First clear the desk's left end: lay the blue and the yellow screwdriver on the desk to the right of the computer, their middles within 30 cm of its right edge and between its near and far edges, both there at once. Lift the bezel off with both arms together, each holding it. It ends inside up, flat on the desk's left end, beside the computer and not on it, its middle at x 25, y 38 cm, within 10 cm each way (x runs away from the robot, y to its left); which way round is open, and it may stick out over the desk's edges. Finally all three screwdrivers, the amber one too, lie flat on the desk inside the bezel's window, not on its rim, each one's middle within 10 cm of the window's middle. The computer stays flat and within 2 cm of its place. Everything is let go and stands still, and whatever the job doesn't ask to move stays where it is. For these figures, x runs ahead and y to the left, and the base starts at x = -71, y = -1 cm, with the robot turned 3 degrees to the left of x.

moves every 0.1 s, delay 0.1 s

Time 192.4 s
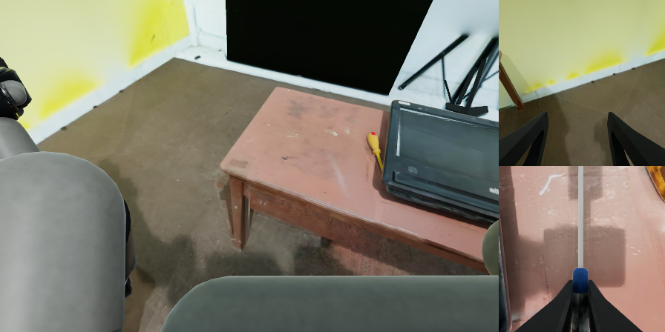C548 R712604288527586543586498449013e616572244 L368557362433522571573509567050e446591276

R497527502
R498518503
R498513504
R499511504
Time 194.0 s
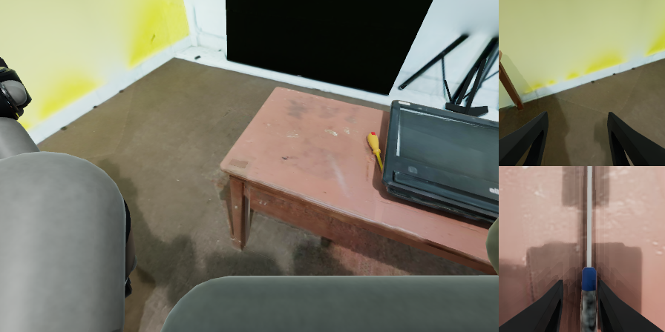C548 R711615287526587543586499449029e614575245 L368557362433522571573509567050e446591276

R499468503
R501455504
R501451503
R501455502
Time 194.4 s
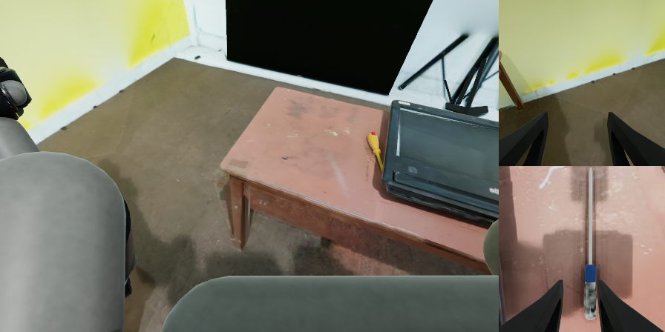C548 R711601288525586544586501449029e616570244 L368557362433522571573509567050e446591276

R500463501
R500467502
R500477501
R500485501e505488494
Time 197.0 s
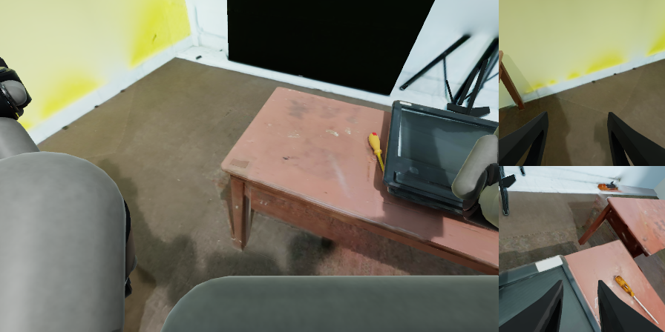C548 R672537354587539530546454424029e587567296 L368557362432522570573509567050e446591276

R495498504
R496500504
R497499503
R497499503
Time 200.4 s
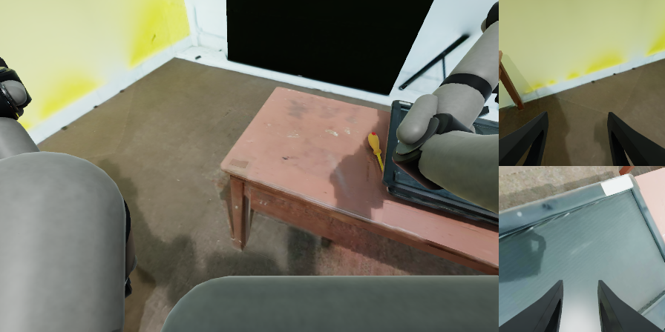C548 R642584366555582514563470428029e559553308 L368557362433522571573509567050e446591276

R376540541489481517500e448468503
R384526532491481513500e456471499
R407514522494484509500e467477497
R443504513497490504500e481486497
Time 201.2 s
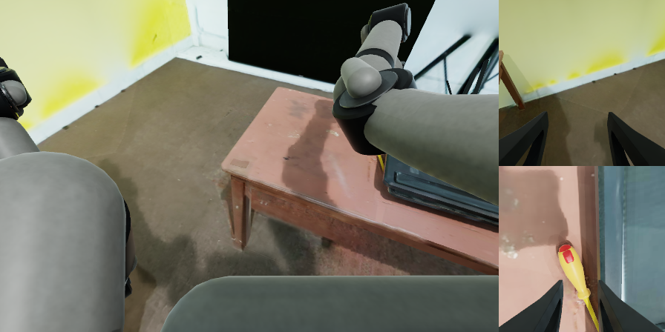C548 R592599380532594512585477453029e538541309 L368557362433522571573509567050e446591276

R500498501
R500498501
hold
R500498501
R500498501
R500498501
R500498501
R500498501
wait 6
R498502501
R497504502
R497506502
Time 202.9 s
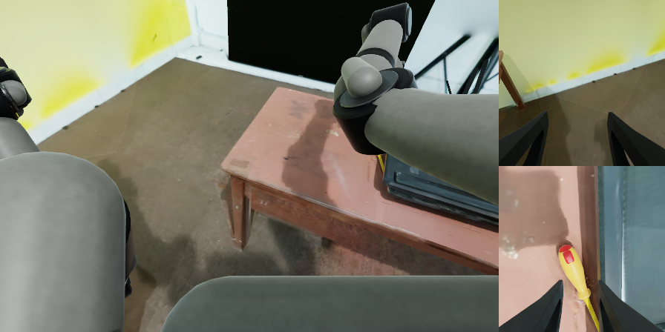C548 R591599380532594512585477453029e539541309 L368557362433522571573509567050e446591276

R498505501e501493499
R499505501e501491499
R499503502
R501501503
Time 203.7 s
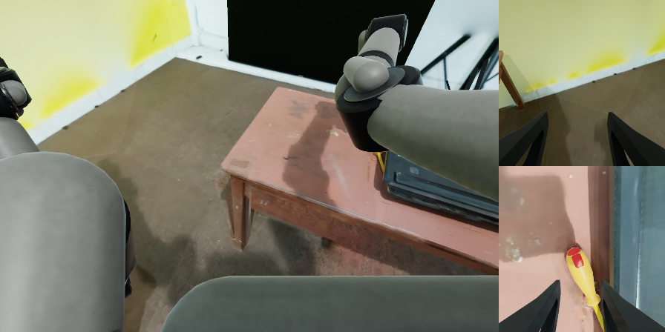C548 R589604381532594512586477454034e540540309 L368557362433522571573509567050e446591276

R502506500
R503502502
R502504500
R503506500
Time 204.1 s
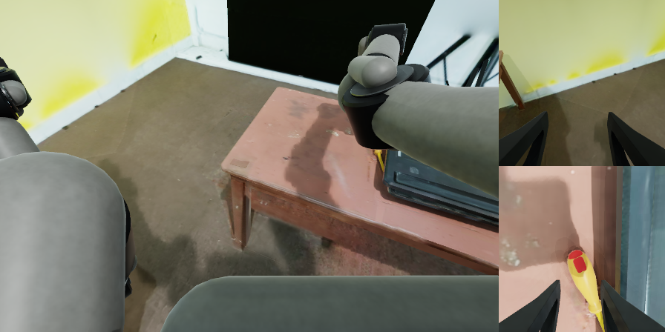C548 R590606381531594513586478454034e541539309 L368557362433522571573509567050e446591276

R503507500
R503508498e503497500
R503508498e502497499
R504505498
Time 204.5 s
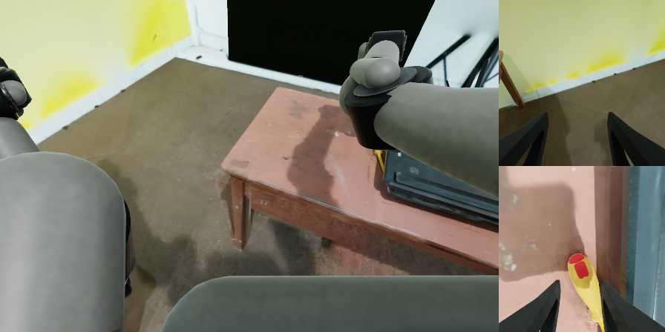C548 R590611380530595512586479454034e542540309 L368557362433522571573509567050e446591276

R506503500
R505505499
R504506499
R503508499
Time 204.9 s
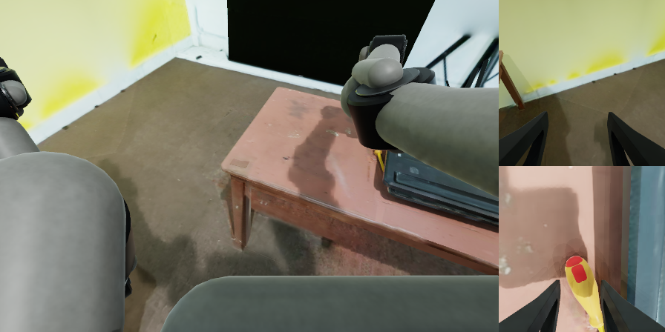C548 R591611381531594513586478453034e542540309 L368557362433522571573509567050e446591276

R503508499
R503506499
R503506500
R502506500
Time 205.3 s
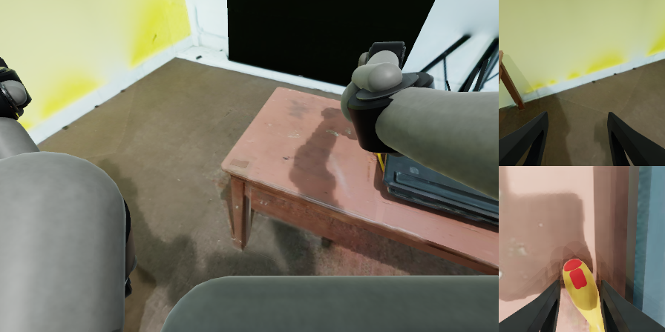C548 R592614380531594512586478454034e543541309 L368557362433522571573509567050e446591276

R502506500
R501505500
R501505500
R502504500
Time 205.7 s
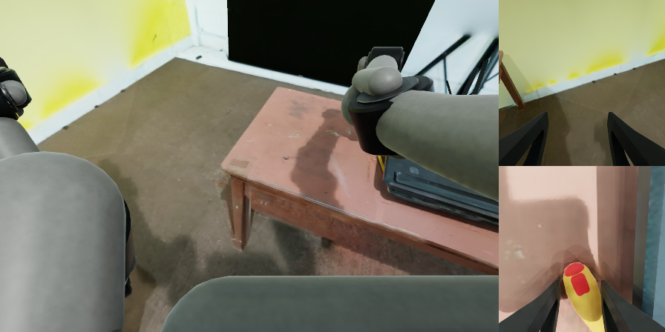C548 R592616380531594512586478454034e543542309 L368557362433522571573509567050e446591276

R501505501
R502507500
R500500500
R500500500
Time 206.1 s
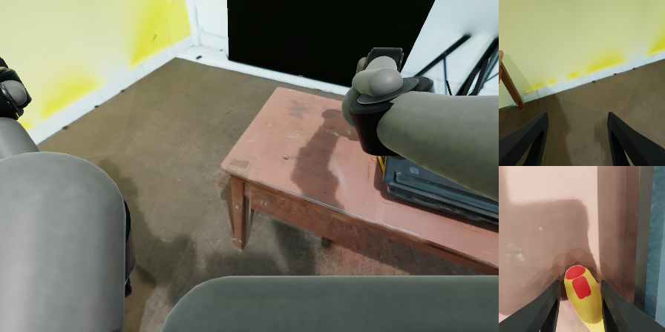C548 R592616381532594513586477454034e544543309 L368557362433522571573509567050e446591276

hold
hold
R500501500500500500466
R499501500500500500466
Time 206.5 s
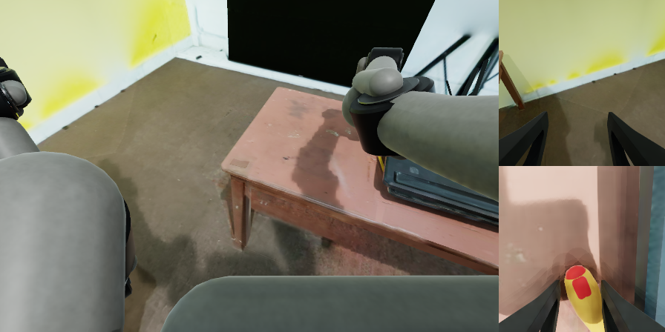C548 R592616381531594513586478453022e544543309 L368557362433522571573509567050e446591276

R500501500500500500479
R500501499500500500479
R500501500500500500479
hold
hold
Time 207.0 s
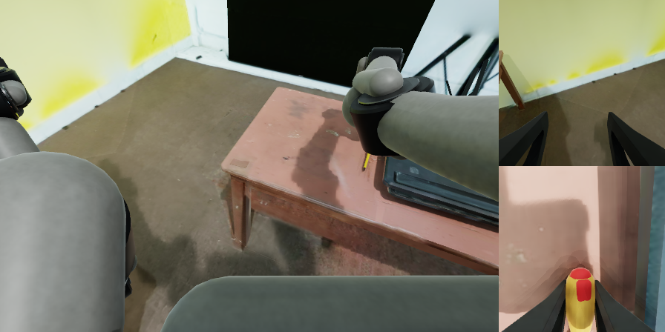C548 R592616381531594513586478453022e544543309 L368557362433522571573509567050e446591276

hold
hold
R500490499500499499490
R500480499
R499466500
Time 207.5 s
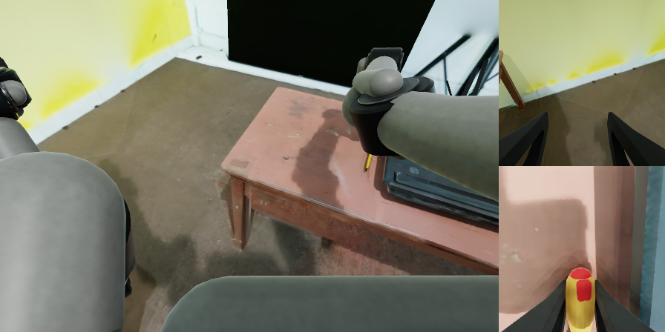C548 R593615380533594512586476454022e543541309 L368557362433522571573509567050e446591276

R497453503
R499450503
R499452501
R499459500e503473498
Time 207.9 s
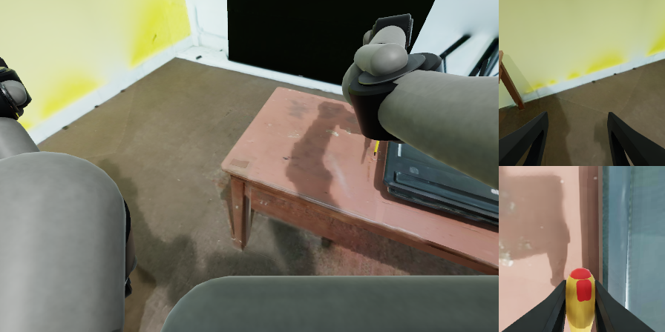C548 R592600381533594513586476455022e541535309 L368557362433522571573509567050e446591276

R500464501e505474497
R501473501
R504480499
R502489498
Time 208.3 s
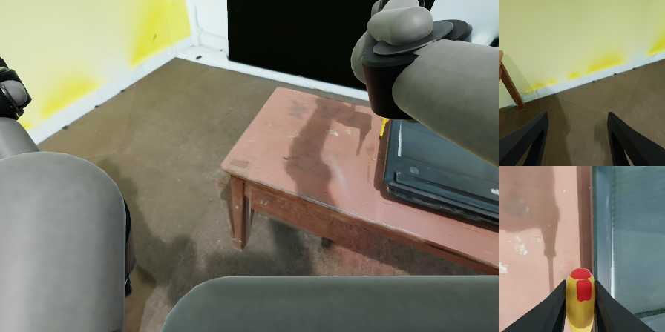C548 R591589382531594514586478454022e542528308 L368557362433522571573509567050e446591276

R502494499
R501496499
R501496499
R501496499
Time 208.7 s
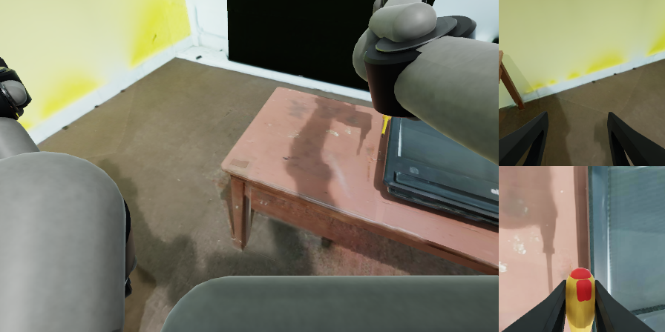C548 R591588381532594514586477454022e542527308 L368557362433522571573509567050e446591276

R501496499
R501496499
R501496499
R501496499
R501496499
R501496499
R501496499
R501496499
R501496499
R501496499
R501496499
R501496499
R501497500
R500498500
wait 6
B502496494
B503491489
B504486485
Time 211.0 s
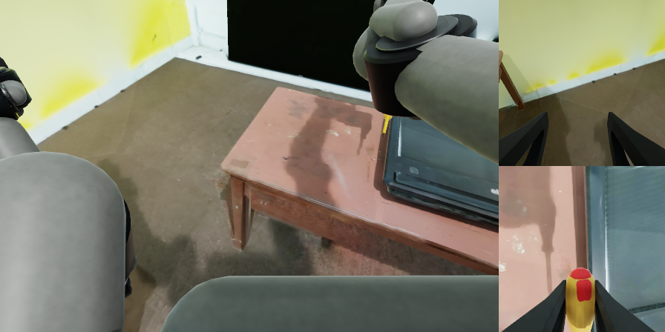C548 R592587381532594513586477454022e543527308 L368557362433522571574509567050e447591277

B504483483
B504481482
B504481482
B505481482
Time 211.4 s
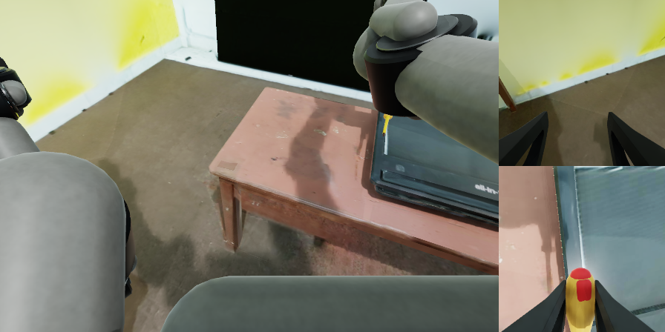C548 R594591382532594513586477454022e544530309 L370561364433522571574509567050e448595278

B505481482
B505481483
B505481483
B504481483
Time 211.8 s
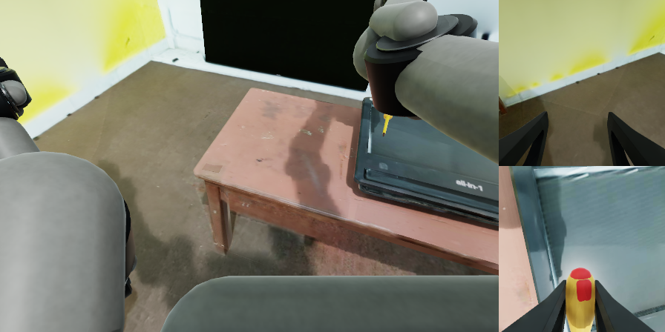C548 R591594381532594513586477454022e541533308 L367564361432522570573509568050e445597276

B504481483
B504481482
B505481483
B505481483
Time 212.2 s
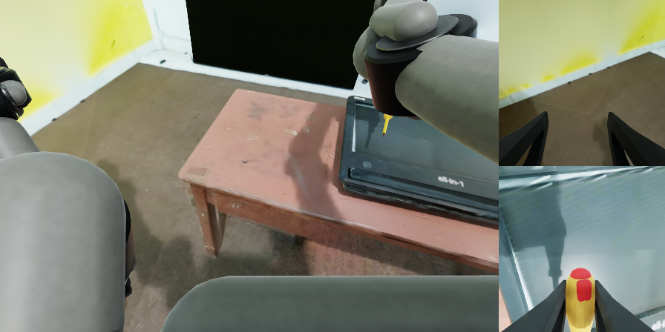C548 R595592384532594513586477454022e545531311 L371562365433522571573509567050e449595279

B505481483
B505481482
B504481482
B504481482
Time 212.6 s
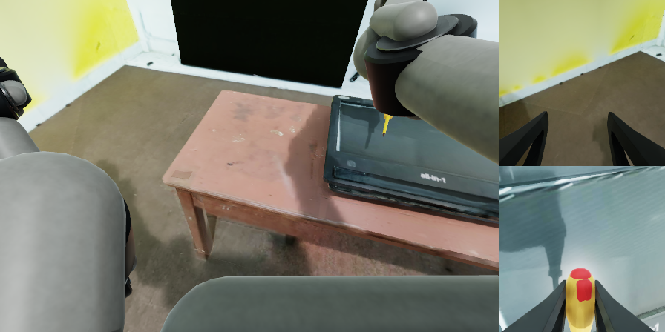C548 R594590381532594513585477453022e544529308 L370560364433522571574509567050e447594278

B504482483
B505482483
B505482483
B505481483
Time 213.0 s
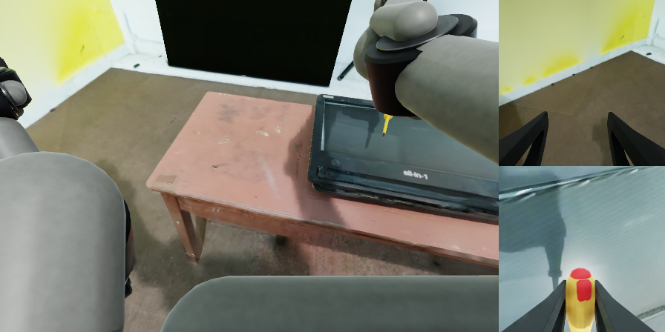C549 R596591382532594513585477453022e546530309 L372561365433522571574509567050e449594279

B505481483
B505481482
B505481482
B505481483
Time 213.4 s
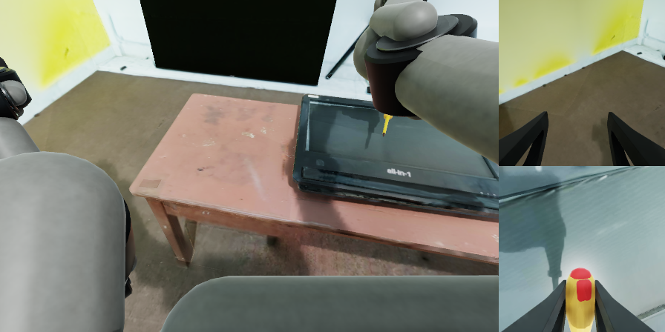C548 R593589381532594513586477454022e543528308 L369559363433522571574509567050e447593277

B505481483
B505481483
B505481483
B504481482
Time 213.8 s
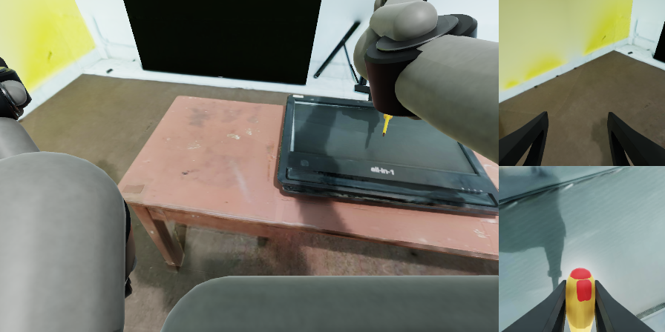C548 R594585381532594514586477455022e545524307 L370555360432522570573509568050e448588275

B504481482
B505481482
B505481483
B505482483
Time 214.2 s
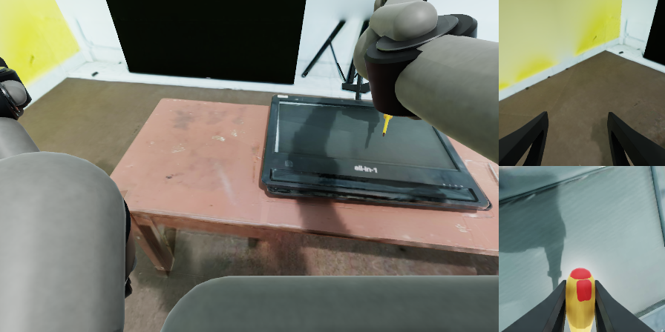C548 R592591384532594514586477454022e543530310 L369561364432522570573509568050e447594278

B505482483
B505482483
B504486488
B503491493
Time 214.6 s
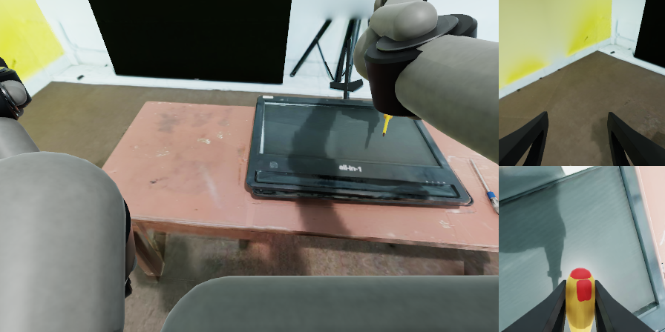C548 R594591381532594513585477453022e543530308 L369561363433522571574509567050e446594277

B502495497
hold
hold
hold
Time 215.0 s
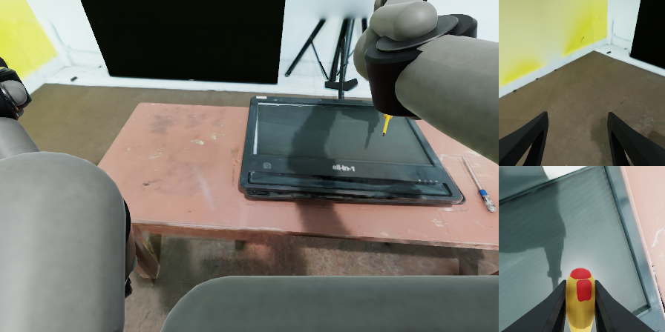C548 R592589382532594514586477455022e543529309 L368559361432522570573509568050e447593276

hold
R501499500e502499500
R506500500500501500490e504500501
R516499499502503501490e508502502
R526499498502506501490e512504503
R532500497503507501490e517506503
R543499494504509500490e519506503
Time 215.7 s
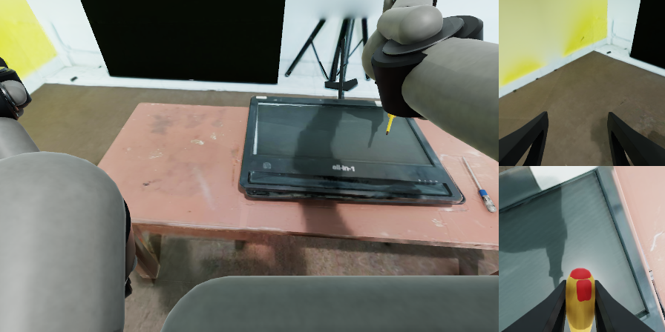C548 R596589383531594515585480451022e546530309 L368559361432522570573509568050e447593276

R550498493506511500490e522508503
R553496494507511501490e526510502
R558494492507511500490e530511502
R564491489508511498490e532511500
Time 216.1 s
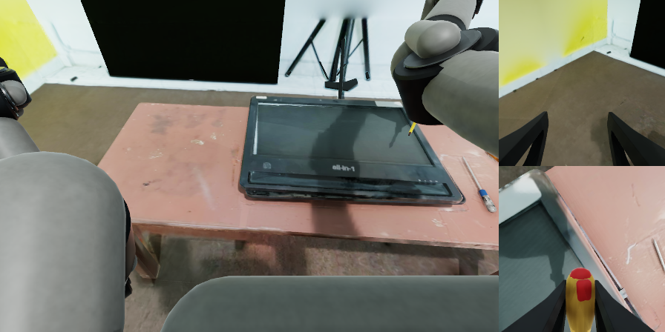C548 R617587382532593521577487437022e557534310 L368559361432522570573509568050e447593276

R568489486508512498490e533512498
R568486486510510497490e535513496
R570482481509510495490e534514494
R568479481509508494490e537514492
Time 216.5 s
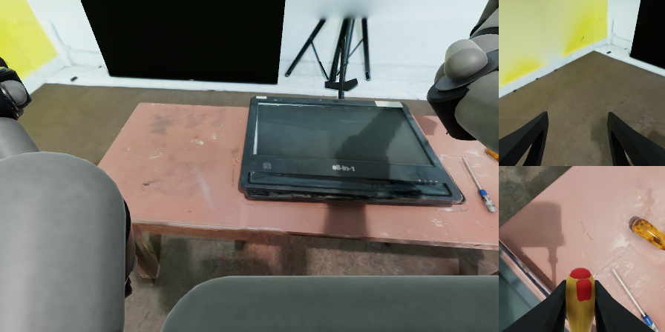C548 R643582377538588528567494426022e570539309 L368559361432522570573509568050e447593276

R564475481509506494490e538513489
R561472480509505493490e538512487
R556469481508503491490e537511484
R550468482506501490490e536510482
